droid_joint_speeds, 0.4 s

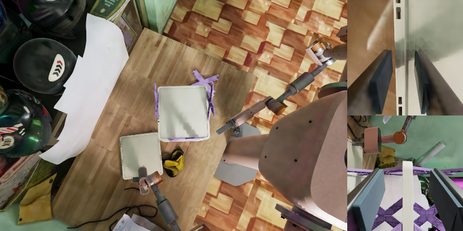R joints 92 -66 -155 -99 -137 14 60, 235 -4 346, 54 84 0, 0 0 100, 40. L joints -107 -76 133 -59 -14 59 -67, 506 411 46, 16 8 -98, 53 -85 2, 20. Camera 406 157 1360, 7 -13 -99, -90 -43 -1

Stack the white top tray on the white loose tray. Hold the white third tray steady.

[0.00, 0.00, 0.00, 0.00, 0.00, 0.00, 0.00, 0.48, 0.12, 0.23, -0.01, -0.73, -0.03, 0.46, -0.11, 0.48]
